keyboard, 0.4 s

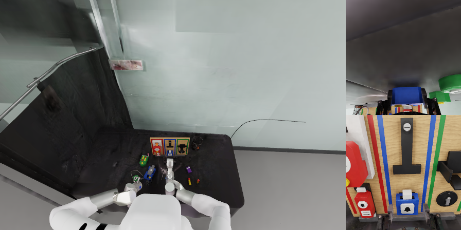R -12 1100 581, 0 15 99, 100 0 0, 55. L -179 1162 436, 25 77 58, -92 0 39, 54. Camera 1186, 1 74 68, 100 -1 0

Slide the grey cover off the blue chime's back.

L> r26 x14
